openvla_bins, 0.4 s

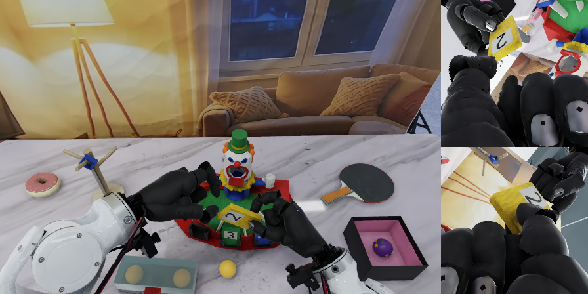R 61 131 538, -100 -8 -3, -4 70 -72, 8, tips -48 -119 187, -38 -134 192, -50 -116 104, -25 -109 113, -14 -106 107. L -10 95 509, 94 28 21, 4 -68 73, 22, tips -18 122 206, -7 140 205, -23 116 122, -2 109 119, 11 106 111. Camera 695, -1 -72 -69

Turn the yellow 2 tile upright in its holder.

128 128 128 128 128 128 0 128 128 128 128 128 128 128 128 128 128 128 128 128 128 128 128 128 128 128 128 128 68 128 128 128 128 128 128 128 128 128 128 128 128 128 128 128
